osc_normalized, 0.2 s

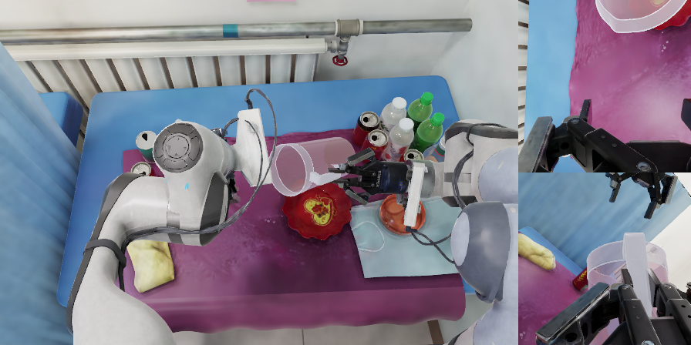R 423 -127 276, 6 100 6, 69 -9 72, 20. L 417 101 342, 38 -14 -92, -92 -15 -35, 88. Camera 1 42 1142, 45 0 -89, -4 -100 -2

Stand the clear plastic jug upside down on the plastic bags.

[-0.067, -0.114, 0.005, -0.150, 0.078, 0.015, 0.99, 0.113, 0.091, -0.022, 0.116, 0.117, 0.019, -1.00]
